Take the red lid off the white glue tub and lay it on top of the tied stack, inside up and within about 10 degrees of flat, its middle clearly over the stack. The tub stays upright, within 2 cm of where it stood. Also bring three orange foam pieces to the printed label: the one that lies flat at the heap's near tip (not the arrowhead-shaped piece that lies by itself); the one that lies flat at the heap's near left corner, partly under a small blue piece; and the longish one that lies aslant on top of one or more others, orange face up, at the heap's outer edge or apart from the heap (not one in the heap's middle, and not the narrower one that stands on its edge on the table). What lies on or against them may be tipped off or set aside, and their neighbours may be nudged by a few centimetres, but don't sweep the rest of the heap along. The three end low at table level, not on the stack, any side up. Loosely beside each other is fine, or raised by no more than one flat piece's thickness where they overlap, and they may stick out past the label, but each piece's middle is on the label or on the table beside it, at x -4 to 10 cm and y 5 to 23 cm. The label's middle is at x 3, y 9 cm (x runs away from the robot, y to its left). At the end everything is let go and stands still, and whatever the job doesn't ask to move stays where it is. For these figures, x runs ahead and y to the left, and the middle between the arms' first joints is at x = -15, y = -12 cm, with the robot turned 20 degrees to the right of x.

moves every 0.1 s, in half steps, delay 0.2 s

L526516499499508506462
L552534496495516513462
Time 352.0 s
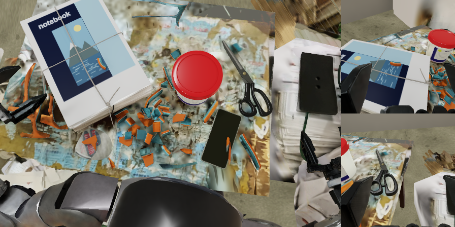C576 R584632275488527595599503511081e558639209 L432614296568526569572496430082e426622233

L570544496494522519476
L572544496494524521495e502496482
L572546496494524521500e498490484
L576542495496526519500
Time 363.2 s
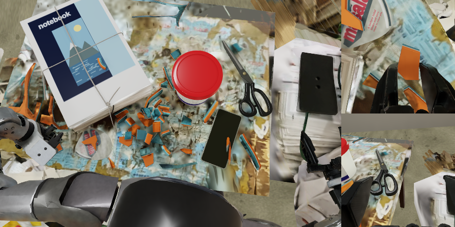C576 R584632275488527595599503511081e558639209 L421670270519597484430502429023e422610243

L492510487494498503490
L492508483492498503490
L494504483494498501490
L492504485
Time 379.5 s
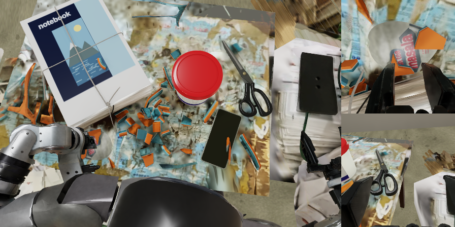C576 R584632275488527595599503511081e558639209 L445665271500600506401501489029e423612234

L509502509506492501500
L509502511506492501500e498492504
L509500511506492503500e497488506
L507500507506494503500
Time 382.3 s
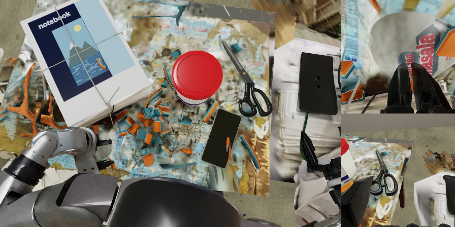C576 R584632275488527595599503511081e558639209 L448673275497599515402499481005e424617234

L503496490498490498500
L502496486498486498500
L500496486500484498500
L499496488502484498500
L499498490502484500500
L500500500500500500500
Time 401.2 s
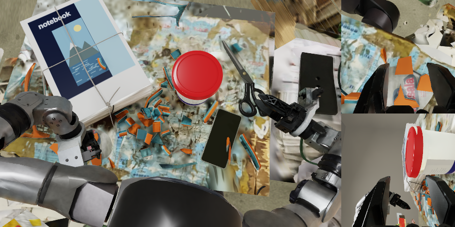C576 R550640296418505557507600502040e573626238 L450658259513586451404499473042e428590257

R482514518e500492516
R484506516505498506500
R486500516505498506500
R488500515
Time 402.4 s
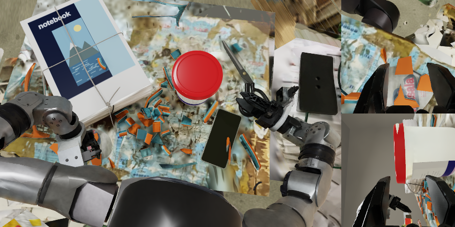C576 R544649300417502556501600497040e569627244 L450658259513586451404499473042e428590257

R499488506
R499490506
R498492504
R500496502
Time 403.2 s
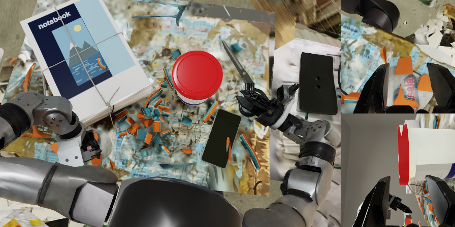C576 R544648301417501556501600499040e569627245 L450658259513586451404499473042e428590257

R445492512500486500500
R436494517500488500500
R446492520502494500500
R466492520
R478492515
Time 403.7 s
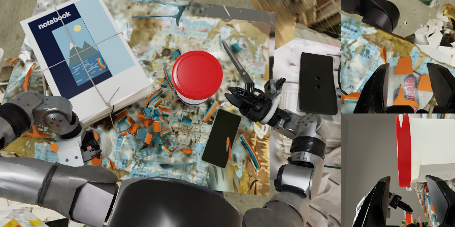C576 R535648303413502550501600498040e566628247 L450658259513586451404499473042e428590257

R487494510
R491494507
R496496504
R498496502
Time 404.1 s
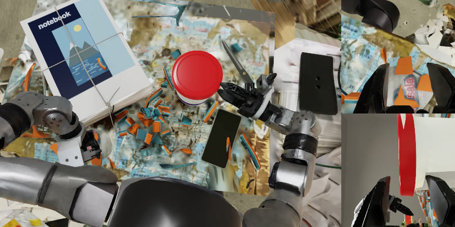C576 R531647305413502550501600498040e564630248 L450658259513586451404499473042e428590257

R500496502500500502460
R500496502500500502460e506492501
R500496500500500502475
R498498500502500502483
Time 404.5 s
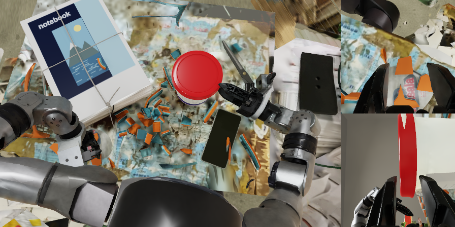C576 R530647306413502550501600498022e564630248 L450658259513586451404499473042e428590257

R498498500502500500483
R500500500500498500483
R500494498
R502490498
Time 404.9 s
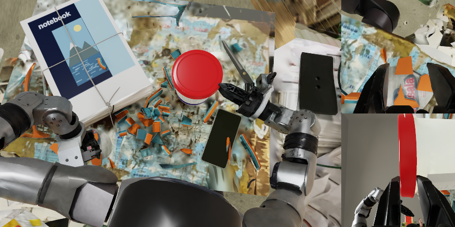C576 R530647306413501550501600499018e565629248 L450658259513586451404499473042e428590257

R504476498
R506462497
R506448497
R506440499
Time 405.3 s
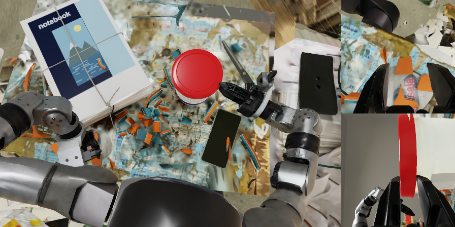C576 R530645306413502549502600498018e565629248 L450658259513586451404499473042e428590257

R504454500
R502474498
R502492498
hold
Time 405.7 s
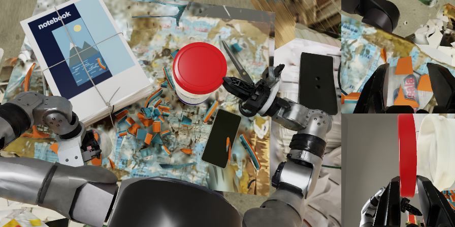C576 R531637306413502549502600499018e566629247 L450658259513586451404499473042e428590257

hold
hold
R494490499515502492490
R486482498528504485490
R478478500540506477490
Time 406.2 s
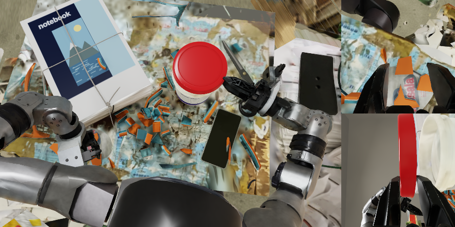C576 R531636306413501549501600500018e565630247 L450658259513586451404499473042e428590257

R478482502541506473490
R478482502541506473490
R478484500541506473490
R476486501541506473490
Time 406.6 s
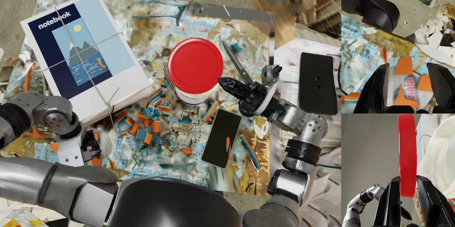C576 R527633305414500551513597521018e564633243 L450658259513586451404499473042e428590257

R476488501541506473490
R474490501539506471490
R472492501539506471490
R472492501539506471490
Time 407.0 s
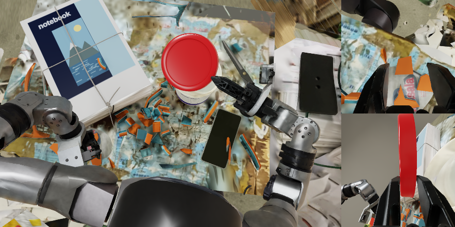C576 R523630305416500554527586543018e563636241 L450658259513586451404499473042e428590257

R474494501541506471490
R472496499541506471490
R472498499539506471490
R470498499539506471490
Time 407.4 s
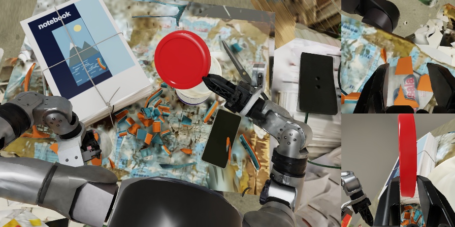C576 R518628305417501556541568560017e561638239 L450658259513586451404499473042e428590257

R472500501539506471490
R470500499541506471490
R472502499541506469490
R470502499541504469490
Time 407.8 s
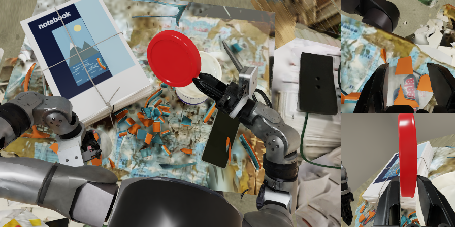C576 R513627304418500558552546572017e560639237 L450658259513586451404499473042e428590257

R470502499541504469490
R470506499539506469490
R470506497539506471490
R472506497539506469490
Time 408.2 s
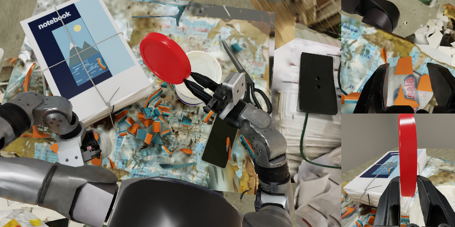C576 R508627304420501560559519579017e558640236 L450658259513586451404499473042e428590257

R472506497541506469490
R472508497541506469490
R473510497541506469490
R473512497539506469490
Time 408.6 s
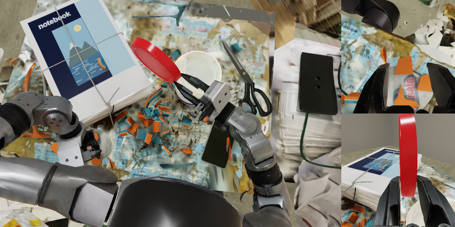C576 R503627303421501562561491578017e558641235 L450658259513586451404499473042e428590257

R474516499539506467490
R474518499539506467490
R473516497541504467490
R473514497541504467490
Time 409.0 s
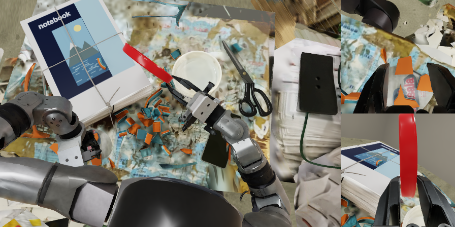C576 R499629303423501564559463572017e557641235 L450658259513586451404499473042e428590257

R473514497541504467490e490504503
R475516497540506465490e488504503
R476518499540506465490
R477522497538504465490
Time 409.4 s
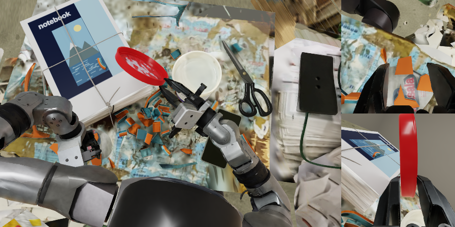C576 R495632302425501566551438560017e557641236 L450658259513586451404499473042e428590257

R477520497539504467490
R477520495539502467490
R477522497538504465490
R477522497540502465490
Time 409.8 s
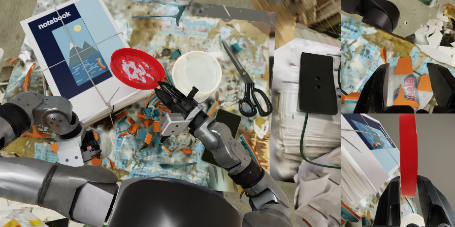C576 R491636302427502568538419543017e556641237 L450658259513586451404499473042e428590257

R479524496538504465490
R483526496538504465490
R483524496539504467490
R486524498539502467490
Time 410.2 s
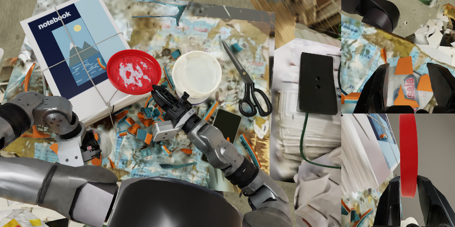C576 R488641302429502570521405525017e555641238 L450658259513586451404499473042e428590257

R485522496535502470490
R489516495527500475490
R492512497519500486490
R494510497511498495490
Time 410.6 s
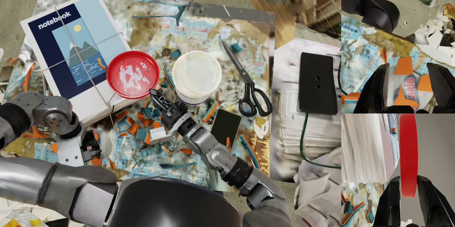C576 R487646302430502572503400507017e554641239 L450658259513586451404499473042e428590257

R496512498506500497490
R494510497
R491510495
R493506495
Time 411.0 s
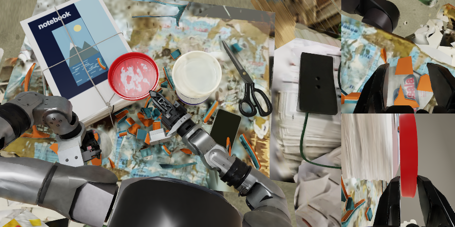C576 R487648302431502572499400503017e553642239 L450658259513586451404499473042e428590257

R493502495
R493500495
R493500493
R493500495
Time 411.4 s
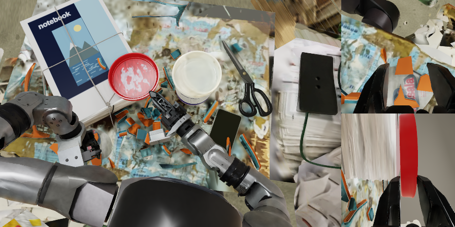C576 R487649302431502572500400502017e553642239 L450658259513586451404499473042e428590257

R493498495
R495498494
R498498496
hold
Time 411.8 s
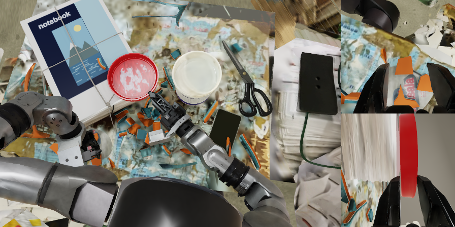C576 R486650302431502572499400501017e553642239 L450658259513586451404499473042e428590257

hold
hold
R498498500500498502515
R498500500500500500515
R500500500500500500512
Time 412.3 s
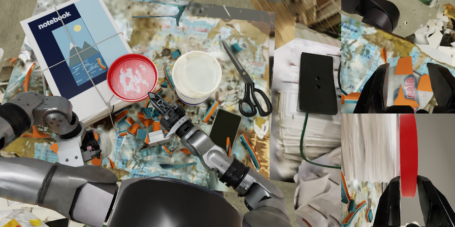C576 R486649301430501572499400501018e553642239 L450658259513586451404499473042e428590257

hold
hold
hold
hold
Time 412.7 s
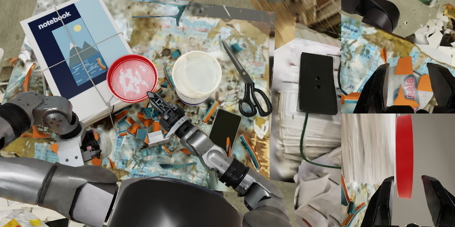C576 R486649301430501571499400501031e553642238 L450658259513586451404499473042e428590257

R517498486
R531494470
R542472463
R543450467
R545428475
R548420480
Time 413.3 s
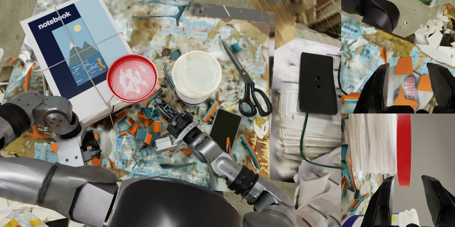C576 R492648296430503571498400501031e558640234 L450658259513586451404499473042e428590257

R529442489
R511468495
R502492500
hold
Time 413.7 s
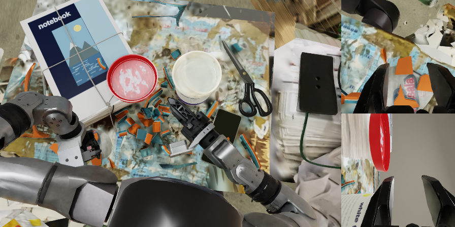C576 R499637293430501571498400499031e566636231 L450658259513586451404499473042e428590257

hold
hold
hold
hold
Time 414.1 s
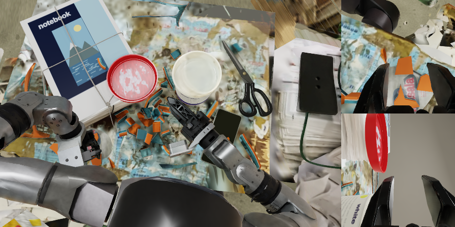C576 R499636293430500571499400500031e566636231 L450658259513586451404499473042e428590257

hold
hold
hold
hold
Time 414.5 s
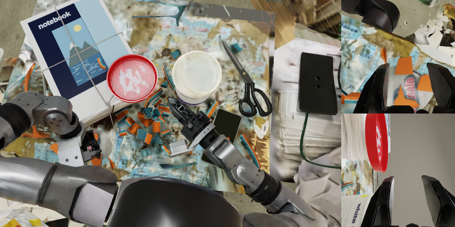C576 R499637293430501571499400500031e566636230 L450658259513586451404499473042e428590257

hold
hold
hold
hold
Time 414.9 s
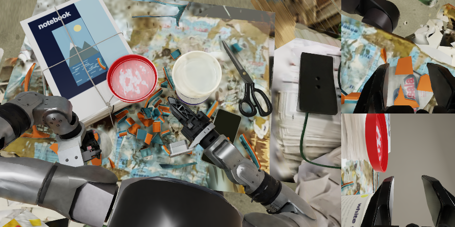C576 R499637293430501571499400500031e566636230 L450658259513586451404499473042e428590257

hold
hold
hold
hold
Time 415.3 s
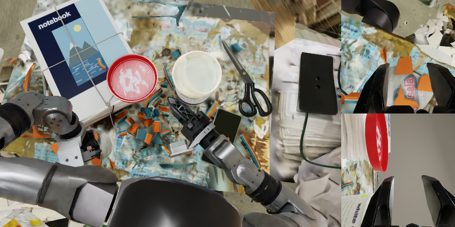C576 R499637293430501571499400500031e566636230 L450658259513586451404499473042e428590257

done
